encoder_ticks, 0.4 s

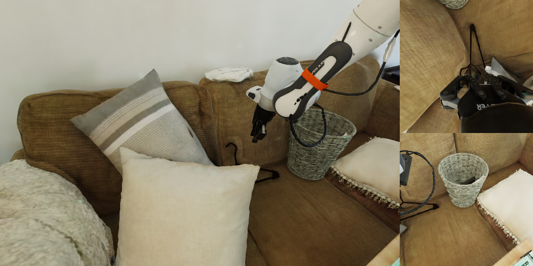R joints -4 42 9 -112 -17 165 -42, 650 64 267, 20 1 -98, -83 53 -17, 37. Camera 60 699 842, 70 -44 -56, -51 -86 3
2001,2526,2146,770,1857,3928,1572,37

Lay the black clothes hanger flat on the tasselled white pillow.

2005,2619,2122,819,1835,3978,1567,38
